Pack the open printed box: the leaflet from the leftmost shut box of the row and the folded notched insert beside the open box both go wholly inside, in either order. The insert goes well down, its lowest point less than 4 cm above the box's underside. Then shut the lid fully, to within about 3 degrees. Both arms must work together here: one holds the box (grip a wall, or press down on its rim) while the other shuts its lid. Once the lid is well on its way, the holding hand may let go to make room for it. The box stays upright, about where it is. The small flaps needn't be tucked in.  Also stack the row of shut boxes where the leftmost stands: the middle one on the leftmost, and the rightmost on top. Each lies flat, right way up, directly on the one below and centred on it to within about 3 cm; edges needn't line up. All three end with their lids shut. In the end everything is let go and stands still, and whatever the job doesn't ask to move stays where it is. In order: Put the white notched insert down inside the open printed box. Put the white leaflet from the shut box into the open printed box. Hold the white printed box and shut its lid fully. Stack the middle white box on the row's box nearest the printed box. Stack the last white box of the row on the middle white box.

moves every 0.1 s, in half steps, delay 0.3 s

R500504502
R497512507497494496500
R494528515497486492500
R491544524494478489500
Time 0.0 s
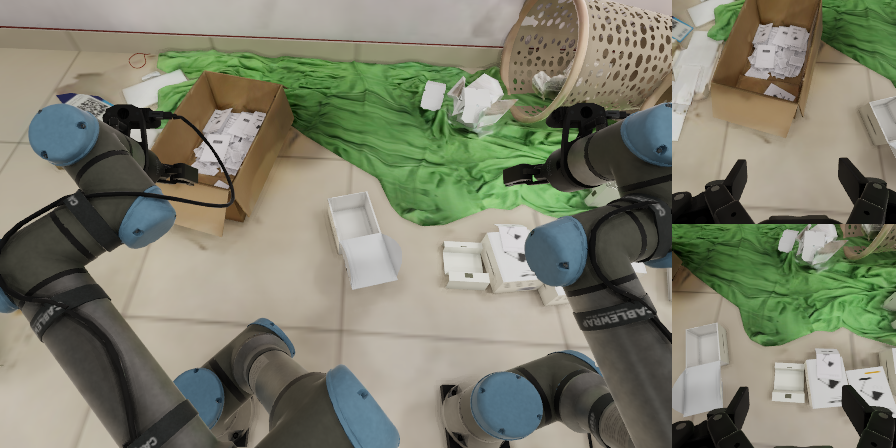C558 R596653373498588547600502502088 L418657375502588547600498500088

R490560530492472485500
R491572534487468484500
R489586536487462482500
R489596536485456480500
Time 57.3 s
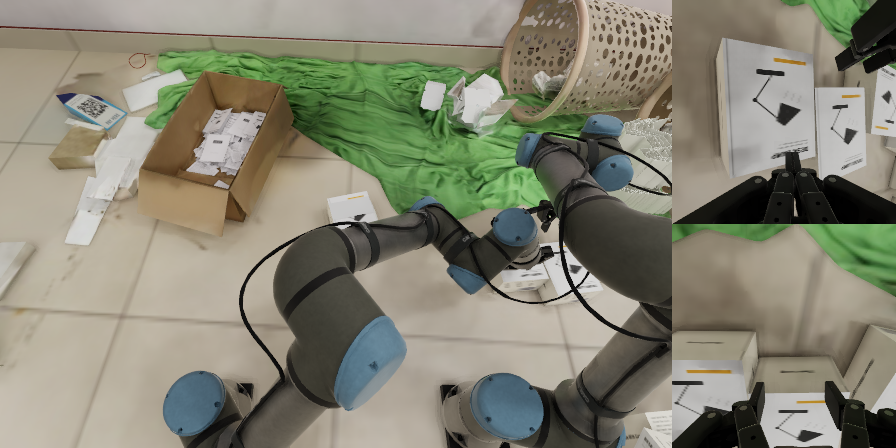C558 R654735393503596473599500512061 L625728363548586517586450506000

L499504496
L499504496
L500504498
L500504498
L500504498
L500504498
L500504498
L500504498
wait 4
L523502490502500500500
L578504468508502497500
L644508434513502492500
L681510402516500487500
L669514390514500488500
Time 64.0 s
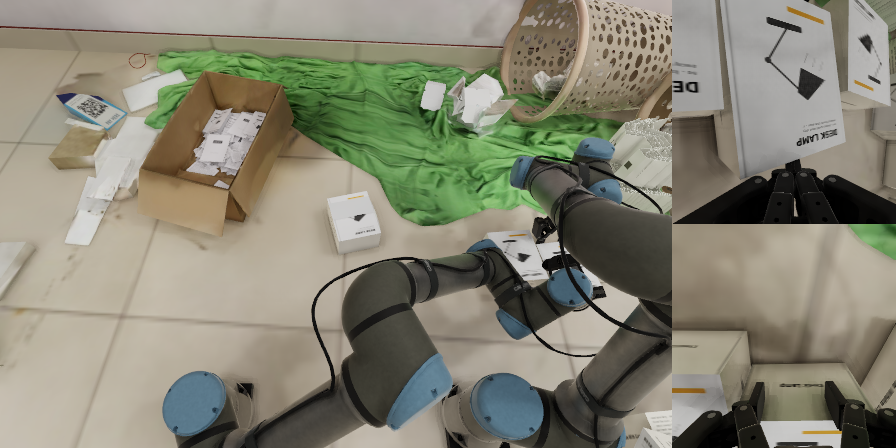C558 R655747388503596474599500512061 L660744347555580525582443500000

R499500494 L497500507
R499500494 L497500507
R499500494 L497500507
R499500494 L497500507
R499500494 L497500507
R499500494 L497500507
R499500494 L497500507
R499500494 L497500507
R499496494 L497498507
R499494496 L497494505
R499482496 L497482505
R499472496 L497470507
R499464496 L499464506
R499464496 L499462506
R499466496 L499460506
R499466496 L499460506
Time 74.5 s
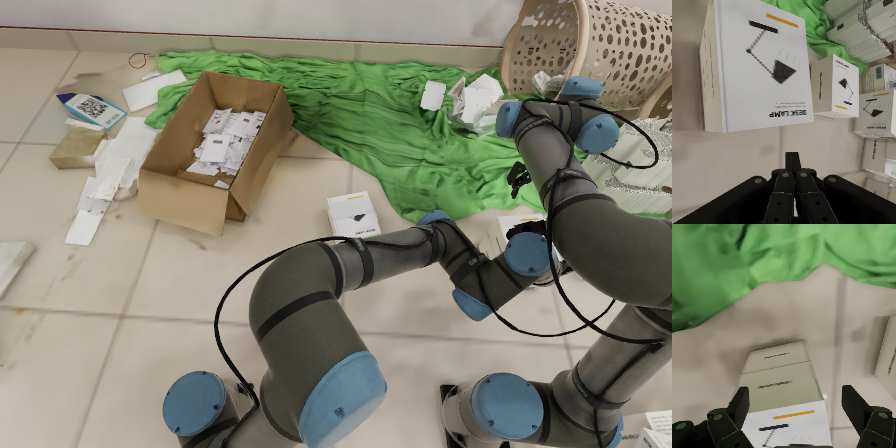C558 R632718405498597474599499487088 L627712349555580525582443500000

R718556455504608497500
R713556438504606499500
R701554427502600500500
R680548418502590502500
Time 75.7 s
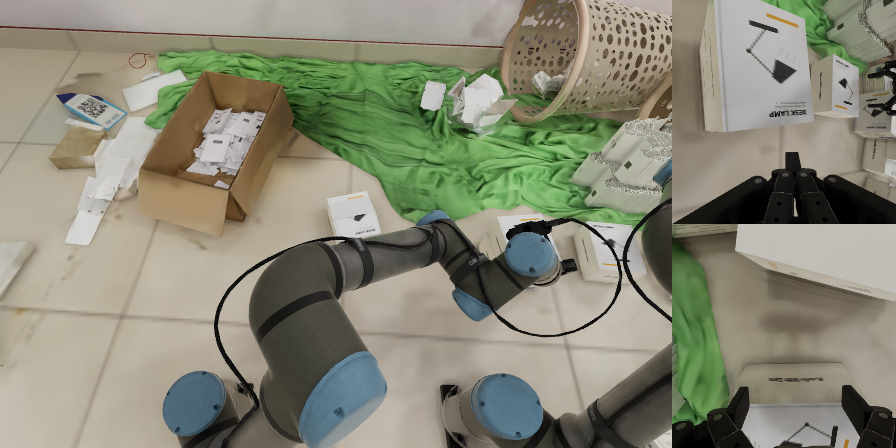C558 R718739382480598502489500401088 L627712349555580525582443500000

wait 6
L509506503505502503500
L532528513520510511500
L564556525540522522500
L589586529557530532500
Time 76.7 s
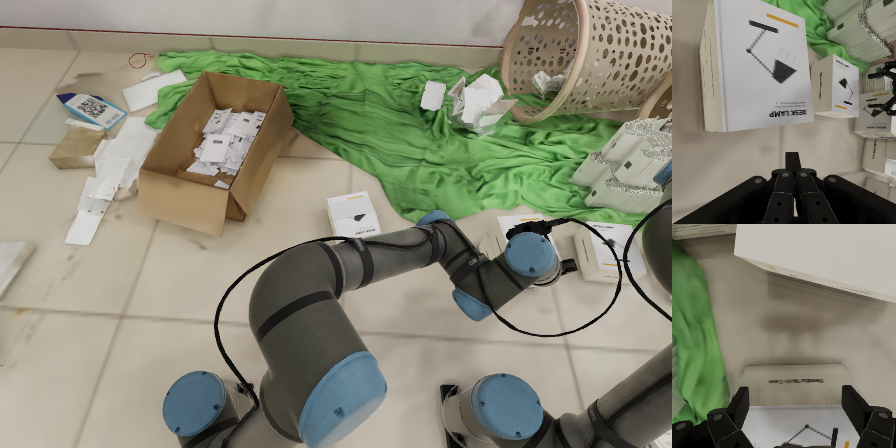C558 R718739382480598502489500401088 L627712349555580525582443500000

L601598523565536539500
L597604510565536543500
L583596500561532543500
L561580491550526537500
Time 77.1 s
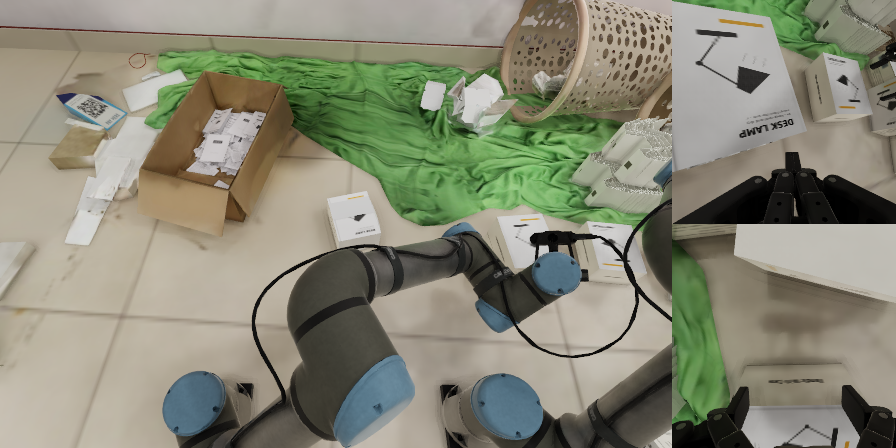C558 R718739382480598502489500401088 L639722353548579539588459475000

L539554490532516525500
L518526495514508512500
L506510499
hold
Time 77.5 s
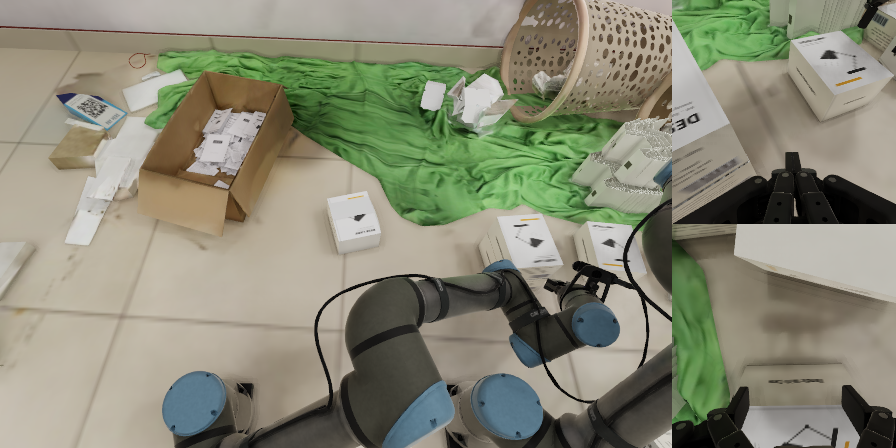C558 R718739382480598502489500401088 L653738353538572558586495450000

hold
hold
hold
hold
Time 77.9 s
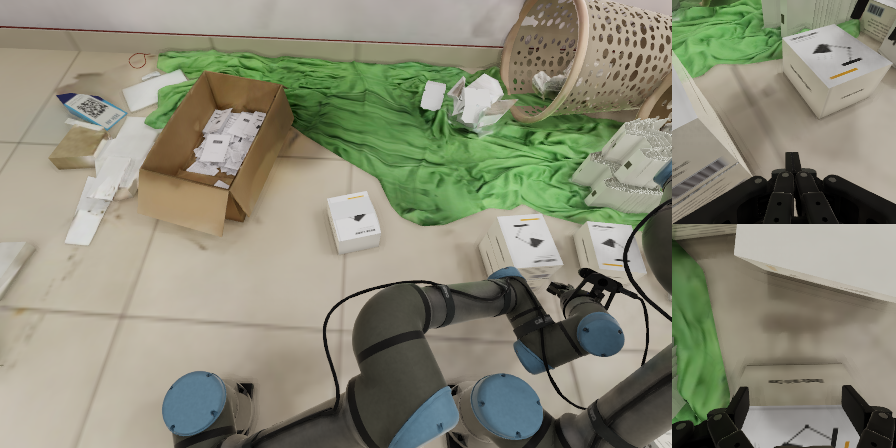C558 R718739382480598502489500401088 L654740352537571560585500448000

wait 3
R498512500
R496524501 L498500502
R492534501 L499500504
R492536501 L499500504
R490534503
R492534501 L501498504
R490532501 L501498506
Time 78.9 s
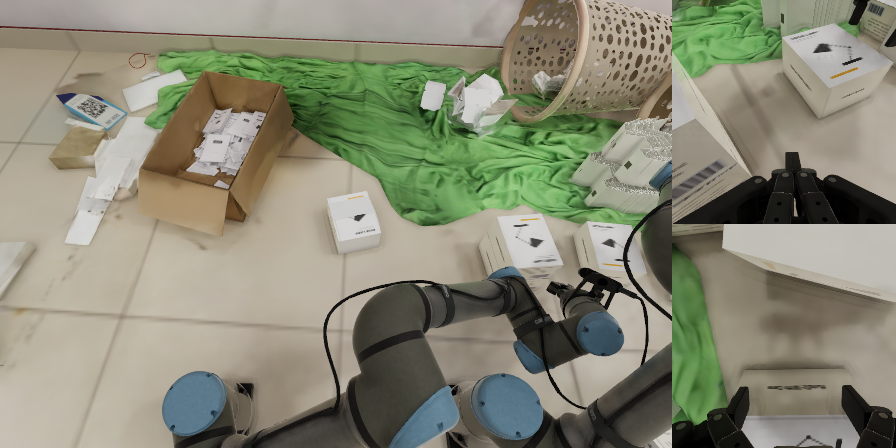C558 R718743382480598502489500401088 L654740353537571560585500448000

R490534501 L501498506
R490522501
R484514502 L499502504
R478506503 L499502506
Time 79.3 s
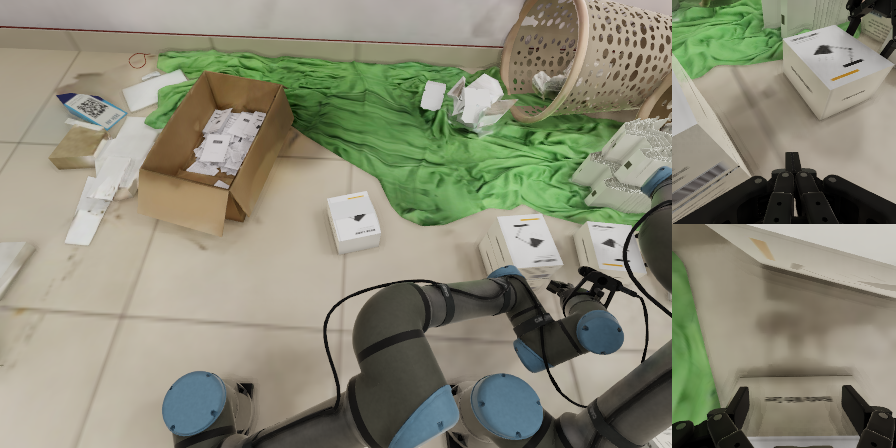C558 R717749382480598502489500401088 L655740353537570560585500448000

R473502510500488500500 L499500506
R476496516500478500500 L501500504
R476496518500470500500 L501498504
R479496519500472500500
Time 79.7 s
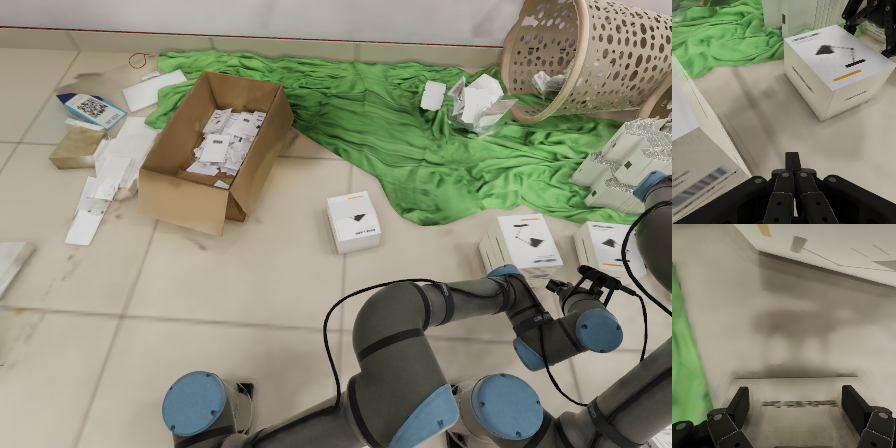C558 R714752383480598502489500401088 L654740354537571560585500448000

R476498518500472500500 L501500504
R476498518500472500500 L501500504
R474500516500470500500 L499500504
R474500516500470500500 L499500504
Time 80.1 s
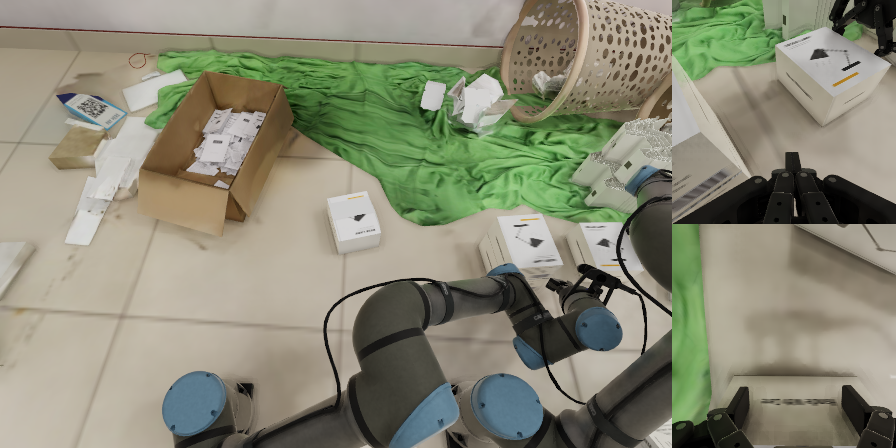C558 R711752385479598499504500400088 L655740355537571560585500448000

R474498514500470500500
R473496510500472500500 L500500502
R473496510500472500500 L501500504
R473496510500472500500 L501500504
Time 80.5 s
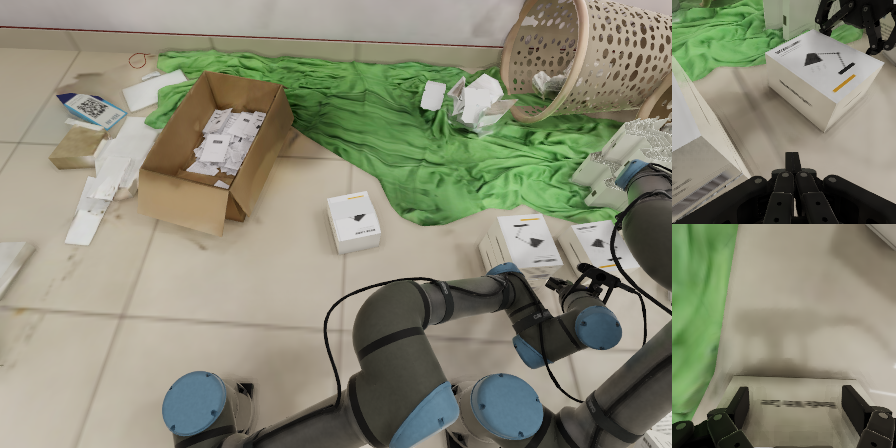C558 R706752388480598495524500403088 L655740355537571560585500448000

R473498508500472500500 L501506504
R470496504500472500500 L500510502
R470498504500472500500 L500514502
R470496504500470500500 L500514502
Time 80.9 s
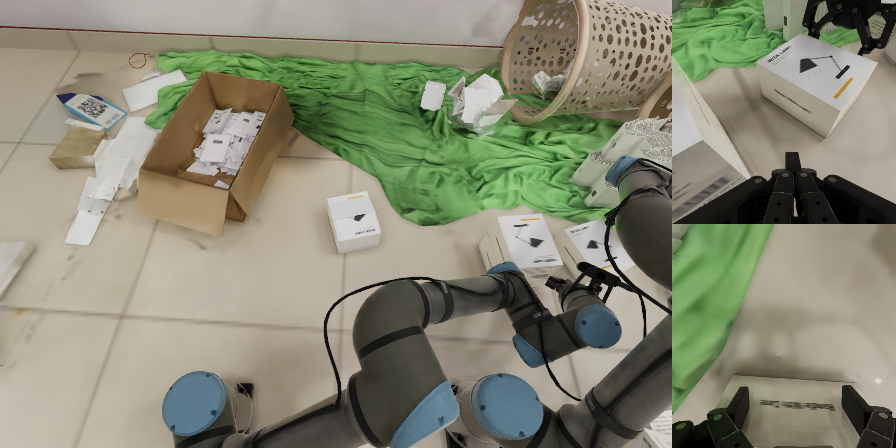C558 R702752390481598491541500409088 L655740356537571560585500448000

R472498502500472500500 L500516502
R472496500500474500500 L502516502
R473496498500478500500 L502516502
R473496498502478500500 L502514502
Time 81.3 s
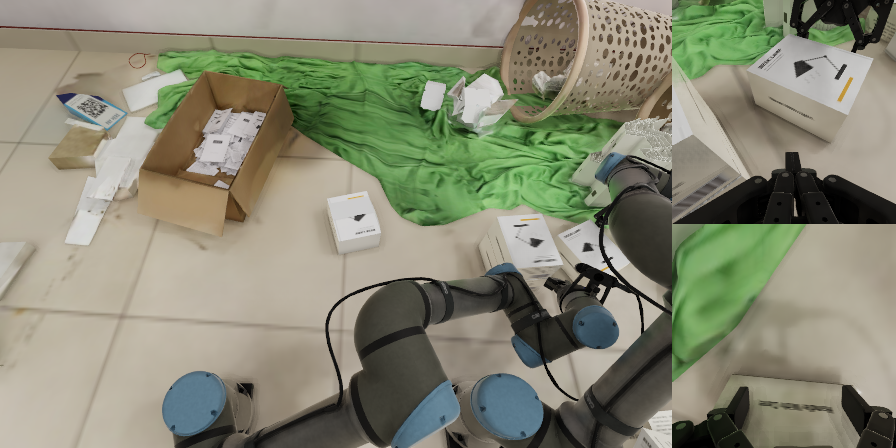C558 R697752391483598488557500418088 L655742356537571560585500448000

R474498492502486500500 L502516502
R476498487500492500500 L505516503
R479496483 L505516505
R486496490 L503508504
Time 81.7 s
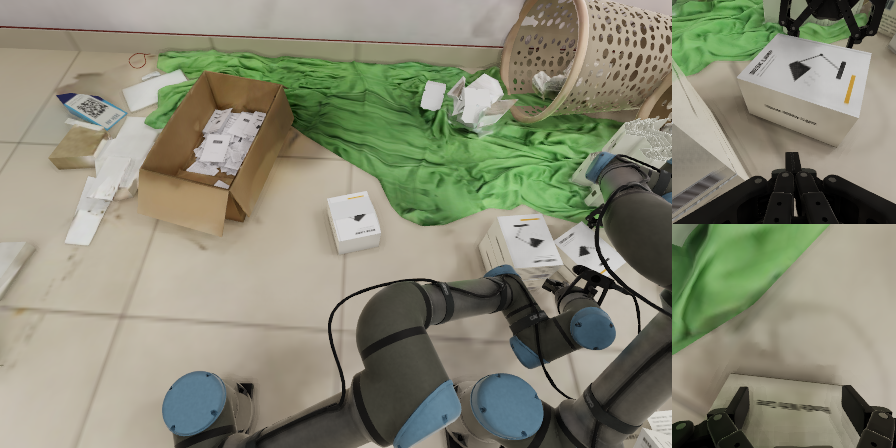C558 R692752390485598486568500427088 L655745356537571560585500448000

R486496490 L503506504
R487498492 L502504502
R484498488 L505504503
R486498490 L503504504
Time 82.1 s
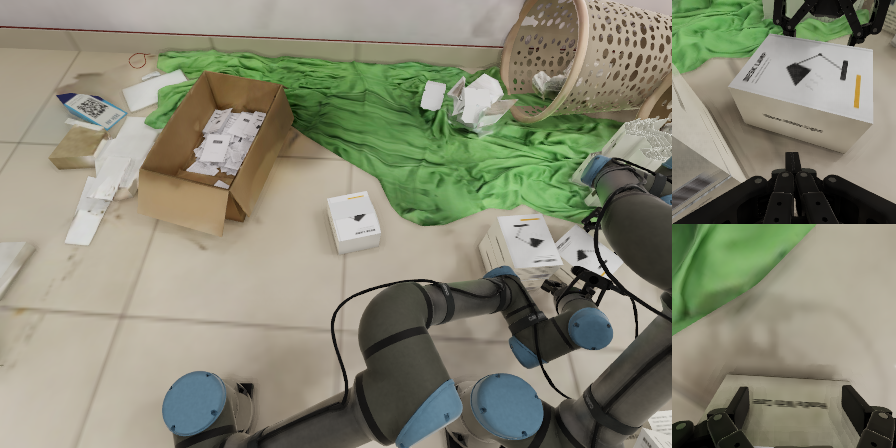C558 R689752388485598485569500428088 L656748357537571560585500448000

R486496490 L503504504
R487496492 L503504504
R489496494 L505500503
R489498494 L505500503
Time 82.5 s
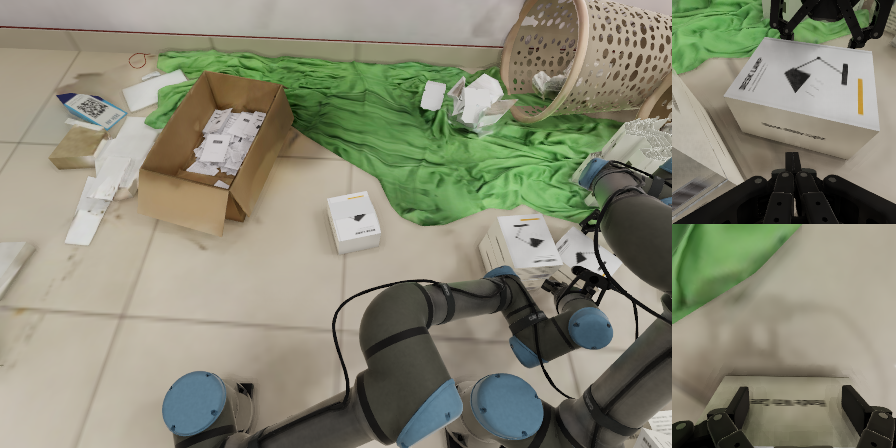C558 R688752386485598485569500428088 L656748358537570560585500448000

R491498493
R491498495 L502500502
R491496495 L500500502
R491496495 L503500504
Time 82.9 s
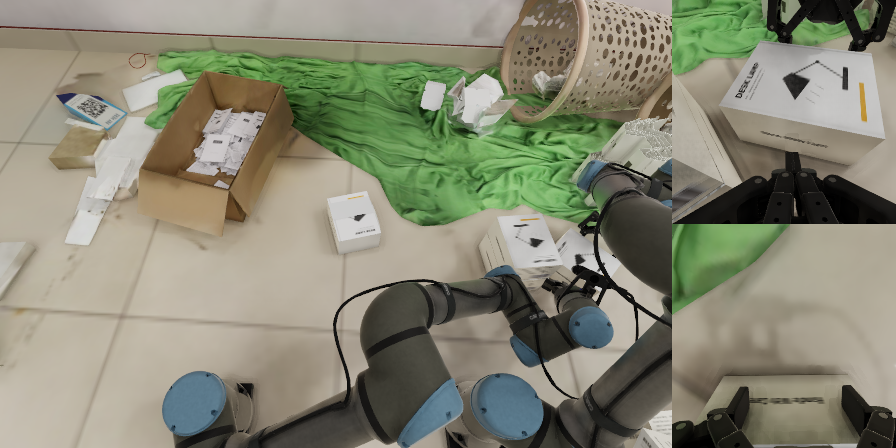C558 R686752384485598485569500428088 L657749358537571560585500448000

R491496495
R493498497
R494498499 L500500502
R494498499
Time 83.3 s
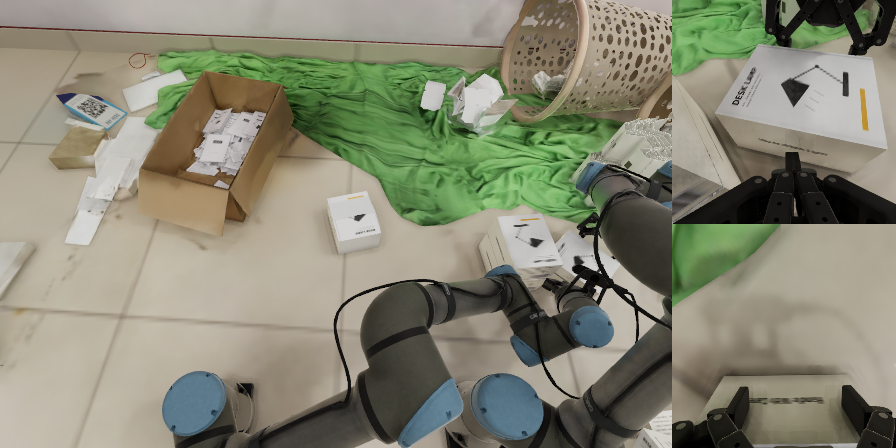C558 R685752383485598485569500428088 L657749359537571560585500448000

R496498501 L502500502
R496498501 L502500502
R496496501 L505500503
R496496501 L505500505
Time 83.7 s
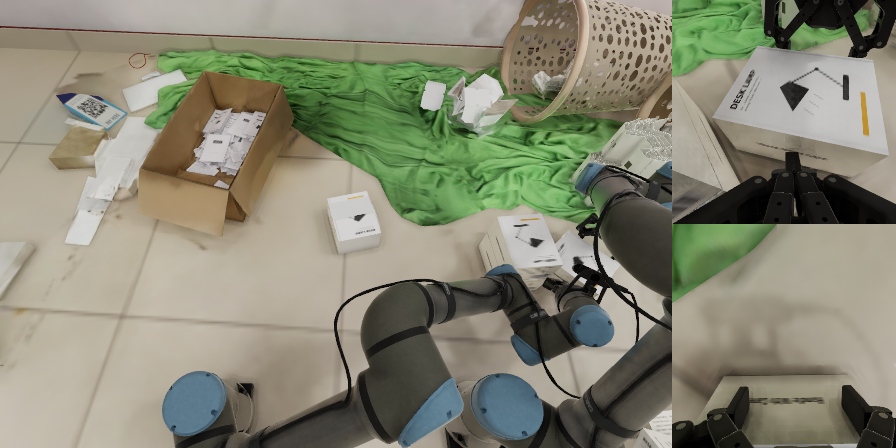C558 R684752383485598485569500428088 L657749359537571560585500448000

R496498501 L505502505
R496498499 L503502504
R493498497 L503502504
R493498497 L503500504
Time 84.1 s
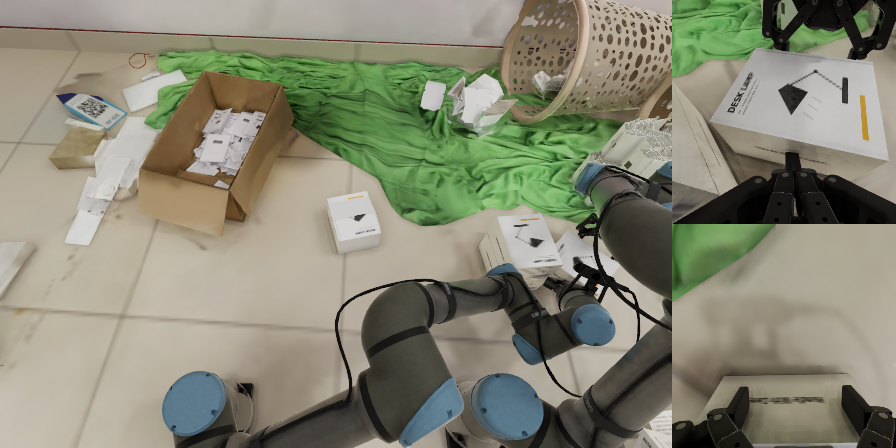C558 R684752382485598485569500428088 L658748359537571560585500448000

R494498499
R496498499
R496498499
R496498499
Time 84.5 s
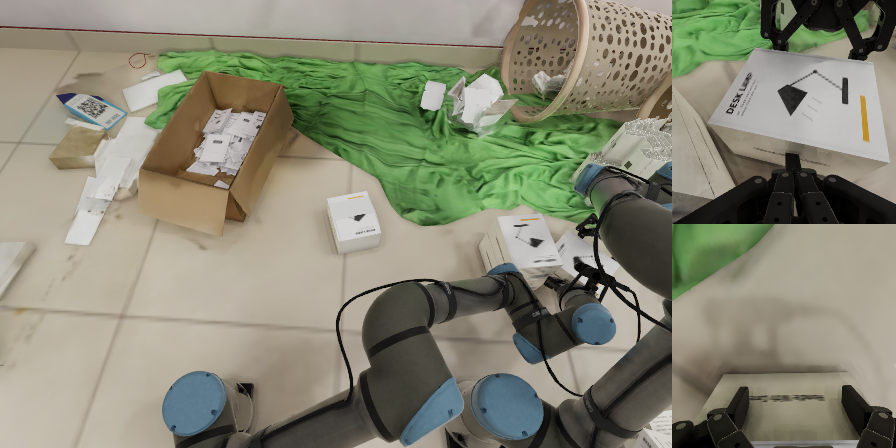C558 R684752382485598485569500428088 L659749360537571560585500448000

R496498499
R496498499
R496498499
R496498499
R496498499
R496498499
R496498499
R496498499
R496498499
R496496499 L500496502
R496492499 L500494502
R496482499 L500482502
R496472499 L500470502
R496464499 L500458502
R496464499 L500456502
R496464499 L500456502
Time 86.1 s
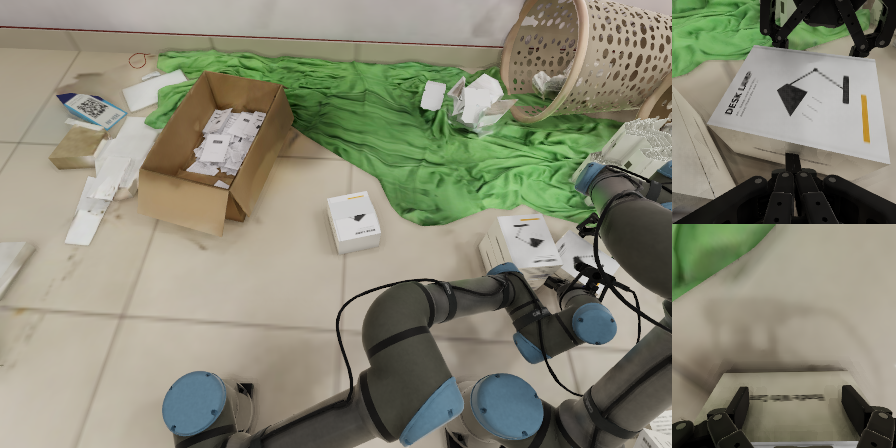C558 R684750382485598485569500428088 L659748360537571560585500448000

R496466499 L500458502
R496464501 L501458504
R496474501 L501466504
R496474501 L501466504
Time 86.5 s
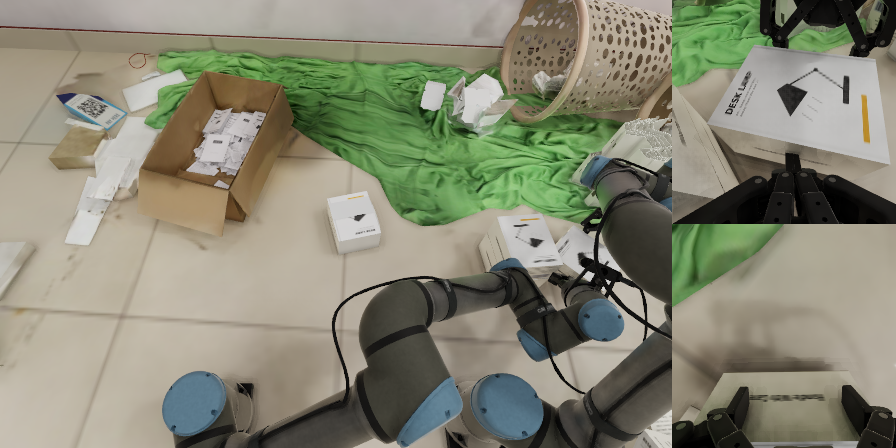C558 R683744382485598485569500428088 L659742360537571560585500448000

R496472499 L500464502
R496464499 L500458502
R496464499 L500456502
R498464498 L502456502
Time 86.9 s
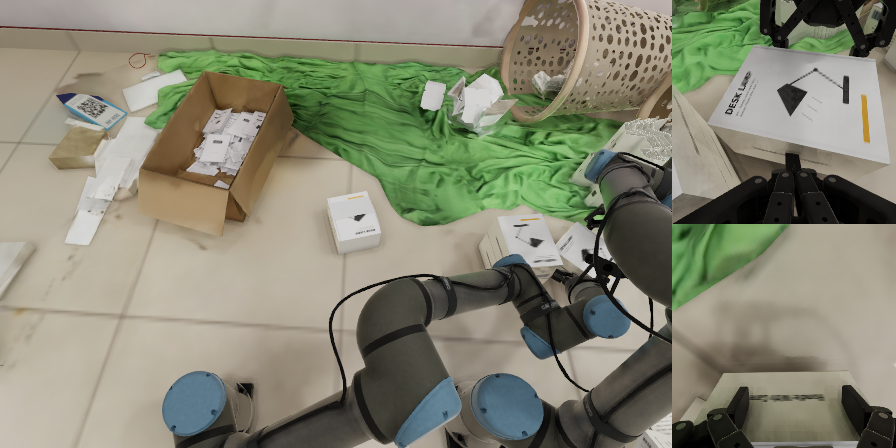C558 R683739382485598485569500428088 L659737360537571560585500448000

R498464500 L502456502
R496464499 L500458502
R496474499 L500466502
R496474499 L500466502
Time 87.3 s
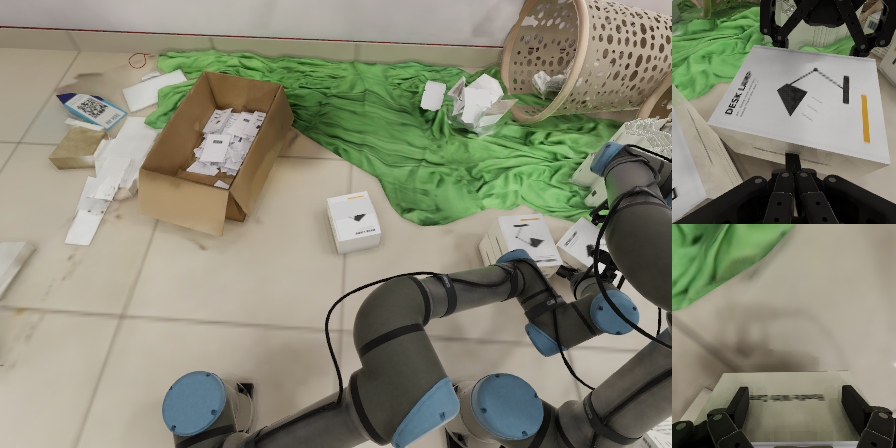C558 R683734382485598485569500428088 L659732360537571560585500448000

R496472499 L500464502
R496464499 L500458502
R496464499 L500456502
R498466498 L500458502
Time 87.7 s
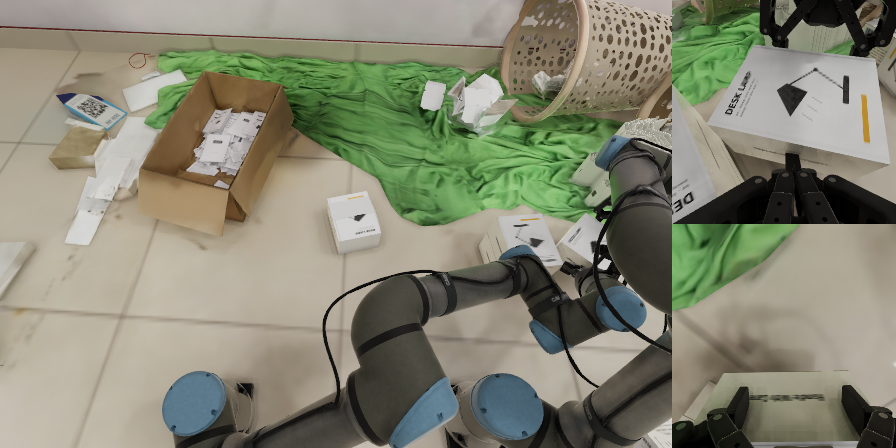C558 R683728382485598485569500428088 L659726360537571560585500448000

R496466499 L500456502
R496464499 L500458502
R496472499 L500466502
R496474499 L500466502
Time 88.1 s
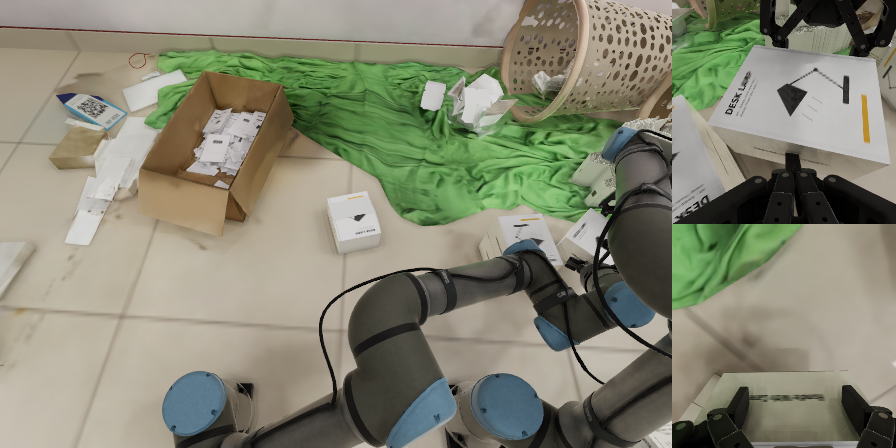C558 R683723382485598485569500428088 L659720360537571560585500448000

R496472499 L500464502
R496464499 L500456502
R496464499 L500458502
R496464499 L500458502
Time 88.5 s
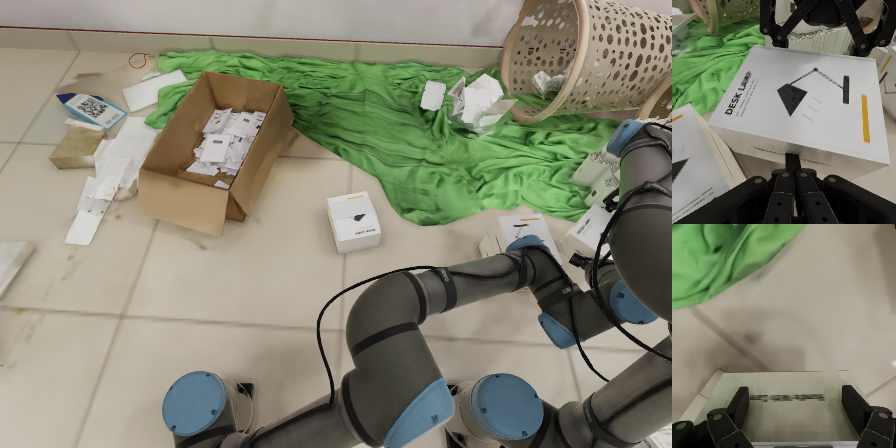C558 R683718382485598485569500428088 L659716360537571560585500448000

R496466499 L500458502
R496464499 L500456502
R496474499 L500466502
R496486499 L500478502
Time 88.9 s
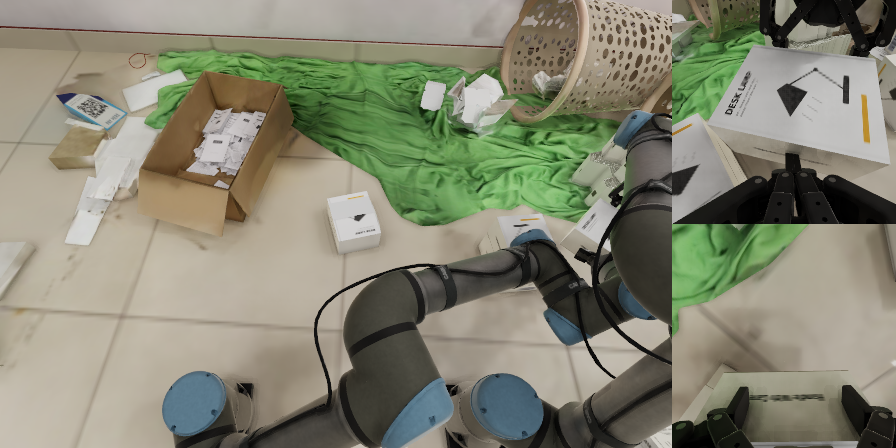C558 R683712382485598485569500428088 L659710360537571560585500448000

R496496499 L500488502
R496498499 L500490502
R496498499 L500490502
R496498499 L498492502
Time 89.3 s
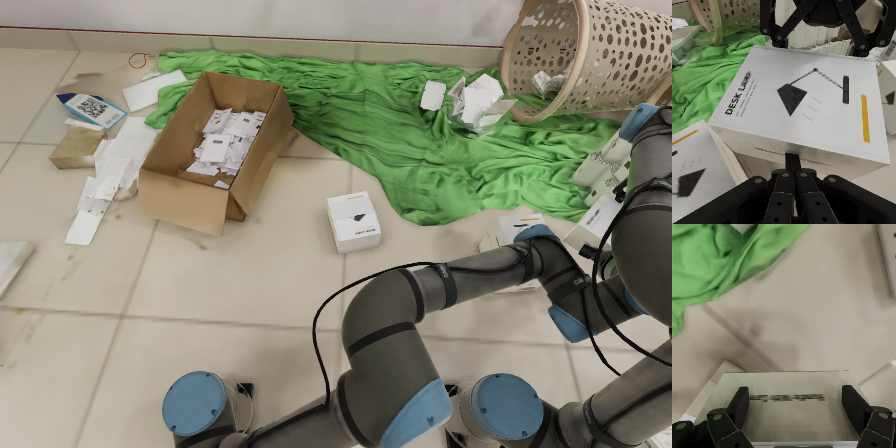C558 R684708382485598485569500428088 L659706360537571560585500448000

R496498499 L498492502
R496498499 L498492502
R496498499 L500492502
R496498499 L500492502
R496498499 L500492502
R496498499 L500494502
R496498499 L500494502
R496498499 L500494502
R496498499 L500494502
R496498499 L500494502
R496498499 L500494502
R496498499 L498494502
R488496498500506500500 L488492504500504498500
R479494497500510500500 L477490508500508498500
R473492496500512500500 L469490509500510500500
R471492496500510502500 L469488509502510500500
R471494496500510502500 L469488509502512500500
R471494496500512500500 L467488511502512498500
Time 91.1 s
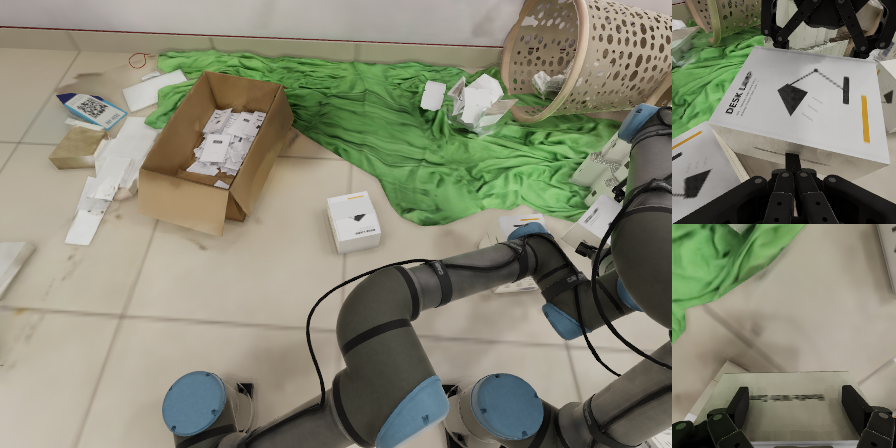C558 R682707382485598486567499425088 L656705361539571559584500445000

R479496497500508500500 L477490508500508498500
R479496497500508500500 L477492508500508498500
R477498495500508502500 L477494508500510500500
R471498494500512500500 L469494511500512500500
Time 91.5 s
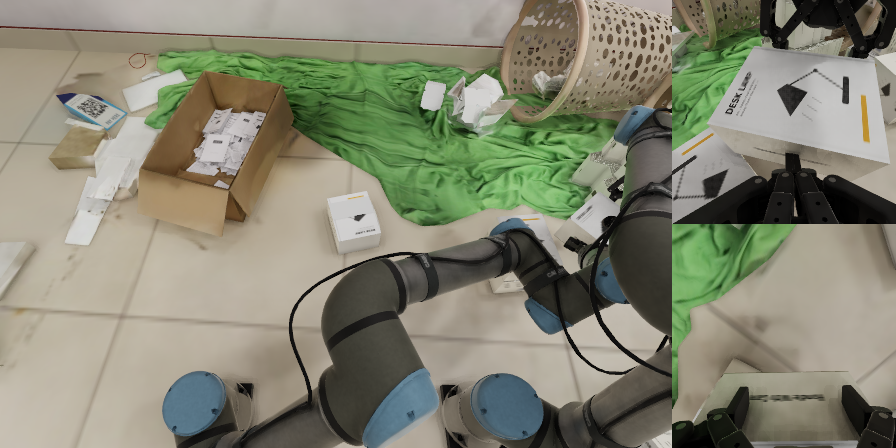C558 R678706382484598487561500421088 L651704362543571556579500439000

R471498496500512500500 L469494511500510500500
R469500497500512500500 L467492511502510498500
R471500494498512502500 L467492509502512498500
R469500495498512502500 L469494509502512498500
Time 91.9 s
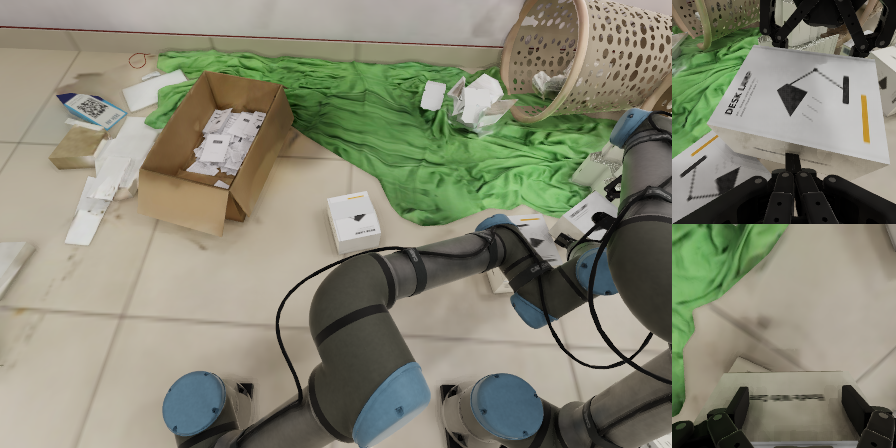C558 R674706381484598489556500417088 L646704363546571553575500434000

R471498494500512502500 L469494511500512500500
R469498497500512500500 L469494511500512500500
R469498495500512500500 L469492511500512500500
R469500497498512500500 L467494511502512498500
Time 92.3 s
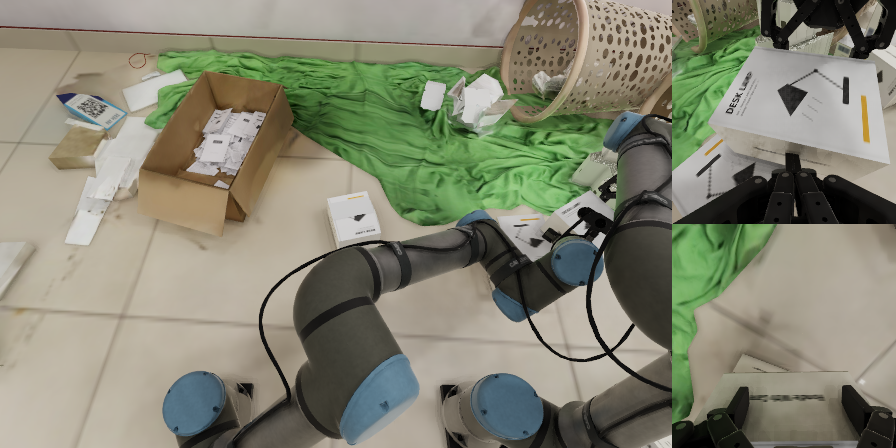C558 R670706381482598489550500413088 L641704365550571550570500429000

R471500494500512502500 L471494508502512498500
R469500495500512502500 L469494509500512498500
R469498495500512500500 L471494508500512500500
R467498495500512500500 L469494511500512500500
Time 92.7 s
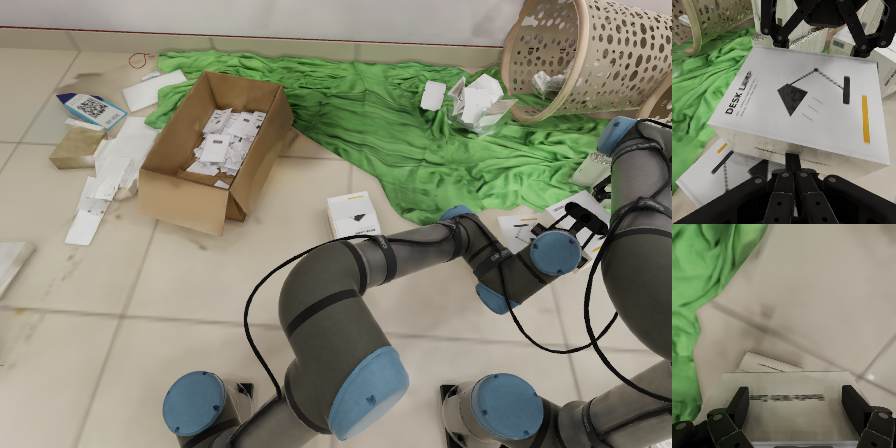C558 R665706380482598491543500410088 L635704367554571546565500424000

R469498495500512500500 L469494511502512498500
R467500495500512502500 L469494509500512498500
R469500497500510502500 L471492508502510498500
R469500497500510502500 L471494508500512500500
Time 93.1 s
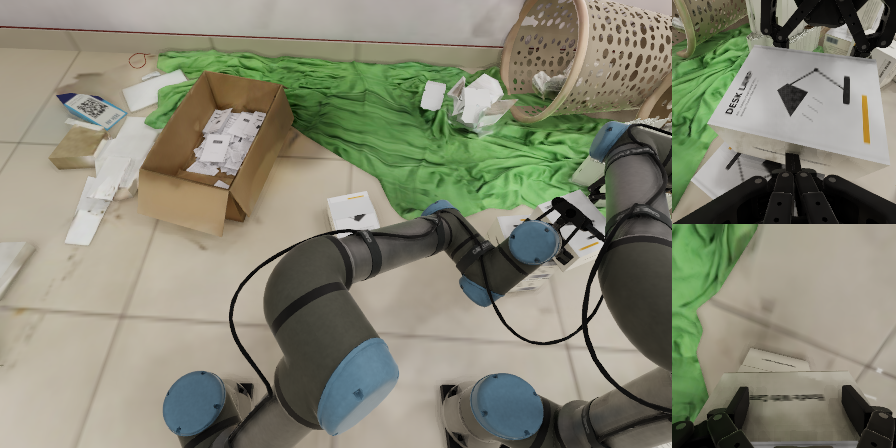C558 R661706379481598493536500407088 L629704368557571541558500419000

R469500495500512500500 L471494508502512500500
R467498495498512500500 L469494511500512500500
R467498495500512500500 L469494509502512498500
R467498495500512502500 L469494509500512498500
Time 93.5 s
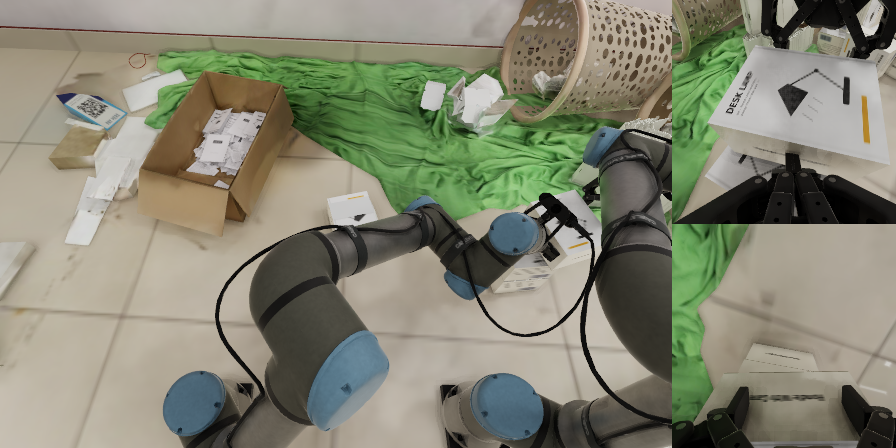C558 R656706379480598494529500404088 L624704370560571537552500415000

R471500494500512502500 L473496508500512498500
R471502494500510500500 L475498508500512500500
R469506495500510500500 L473502508500512500500
R467508495500512500500 L471504508502512500500
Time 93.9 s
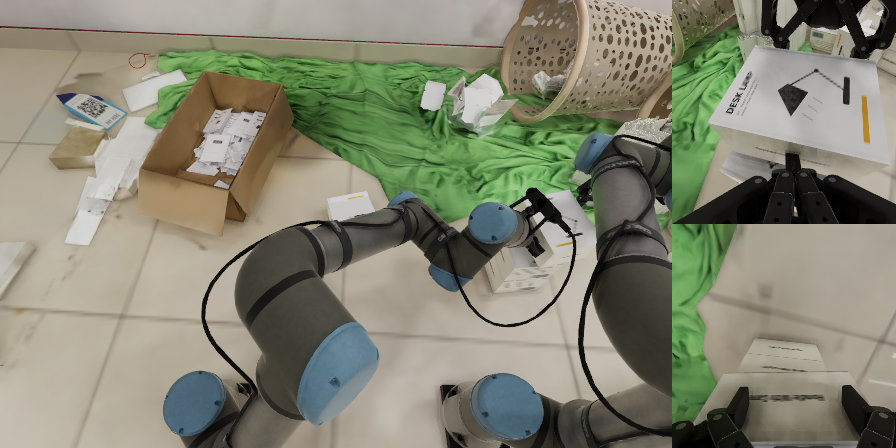C558 R652706378480598496522500402088 L619704372563571533546500411000

R467508495498512502500 L471504510502512500500
R467506495500512502500 L471504508502512500500
R469506495500510502500 L475502508500512498500
R479508495500506500500 L484504502500506498500
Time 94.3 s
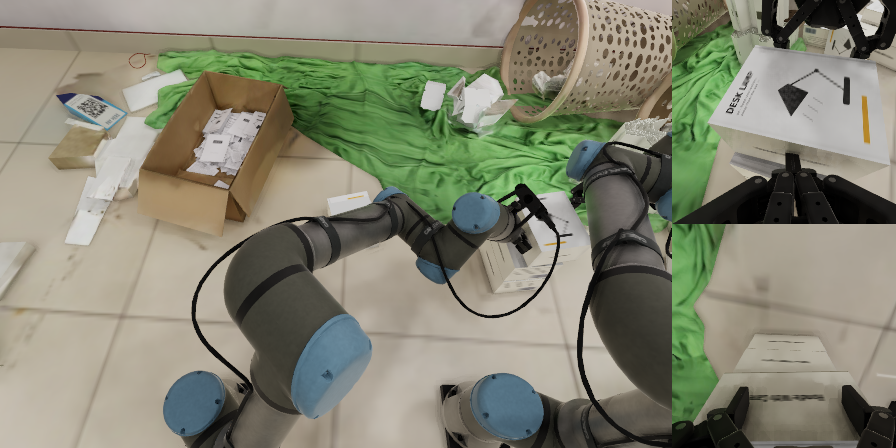C558 R647707377480598497514500401088 L613705374565571527539500408000

R490510498 L494506501
R496512499 L500506498
R496512499 L502510498
R496512499 L502510498
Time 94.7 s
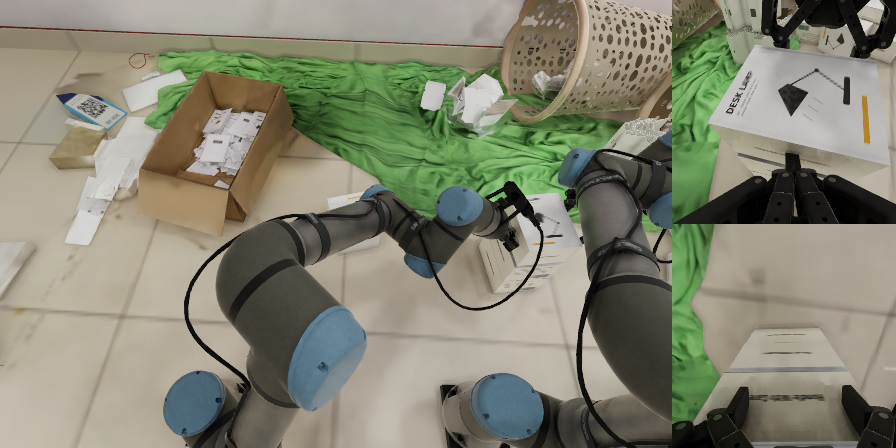C558 R643709377480598498508500400088 L609706375567571524533500406000

R496510499 L502508498
R496508499 L502504498
R495504497
R502502498 L493500495
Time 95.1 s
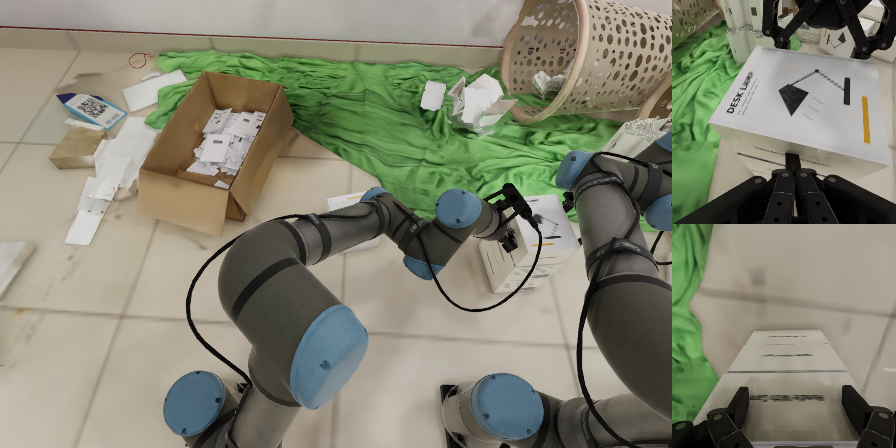C558 R643710377480598499508500400088 L609708375567570524534500406000

R510502499 L485500496
R518498499 L477496495
R522492501 L473490498
R520482501 L477480497
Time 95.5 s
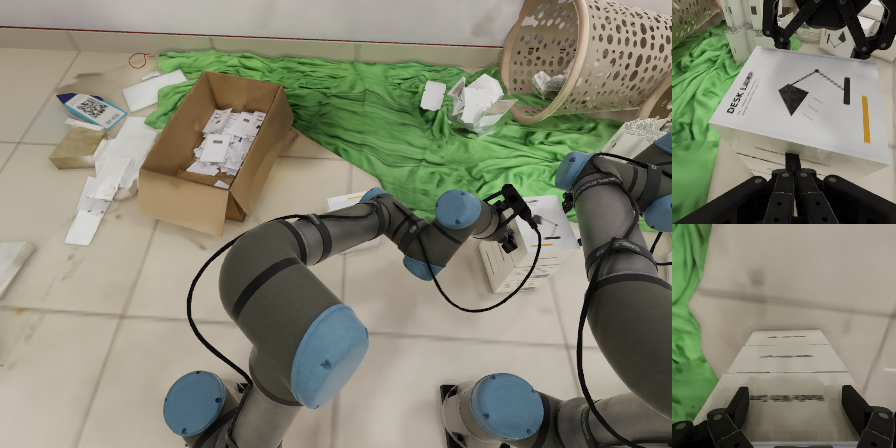C558 R643711377480598498508500400088 L609708375567570524534500406000

R516476502 L481472497
R514470502 L486468498
R514470502 L485468496
R514470502 L486470498
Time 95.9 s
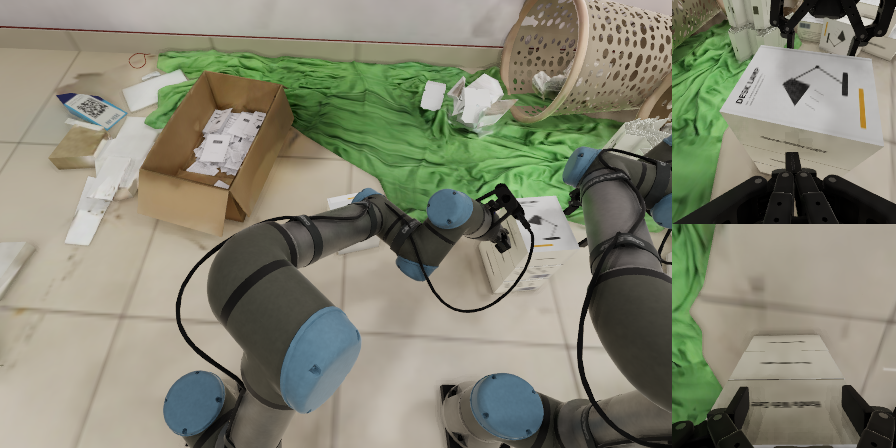C558 R647709377480598498509500400088 L605706375567570524534500406000

R514470500 L485468496
R512474500 L486474498
R510474500 L488472498500500500540
R510474500 L488472498500500500540
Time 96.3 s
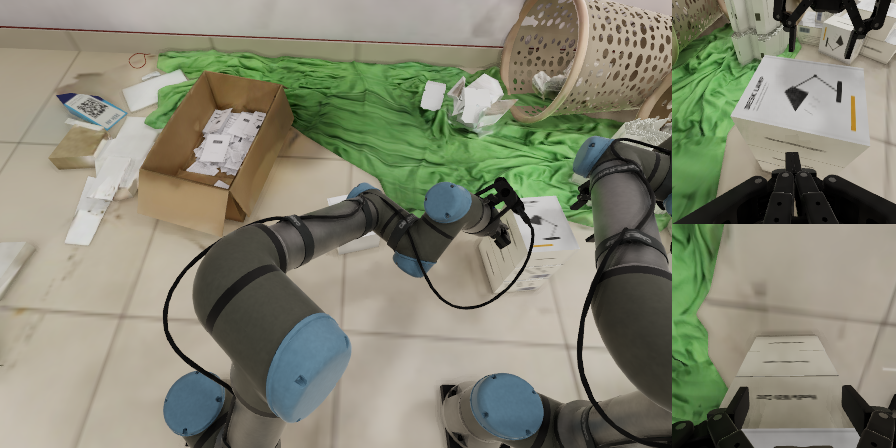C558 R649704377480598498509500400088 L603702374567570524534500406000

R510468500 L488468498500500500540
R510468500 L488464498500500500540
R510468500 L488464500500500500540
R510470500 L490464500500500500540
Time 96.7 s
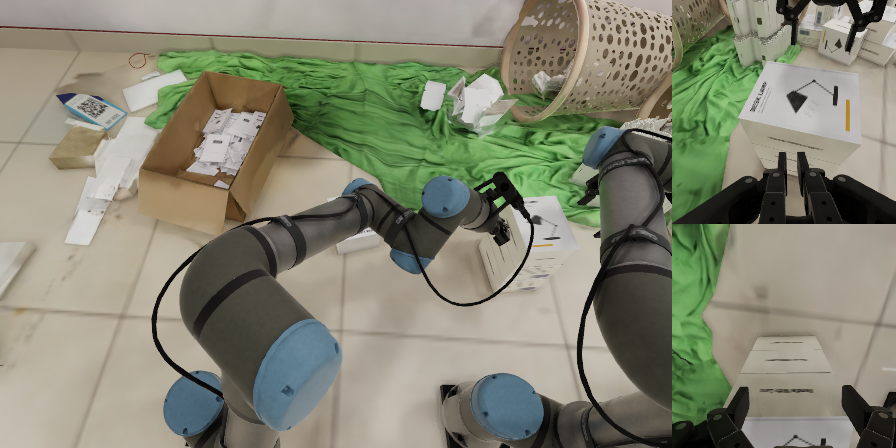C558 R651699377480598498509500400088 L600696374567570524534500406020

R512470500 L490466500500500500536
R506480499 L494476499500500500523
R504490499 L496486499502500500510
L500494500
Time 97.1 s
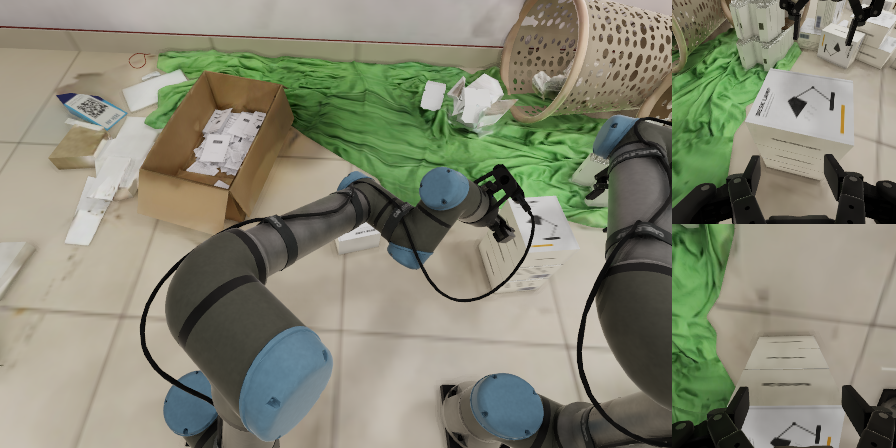C558 R653694378480598498509500400088 L599691374567571524534500406065

L500496500
hold
hold
hold
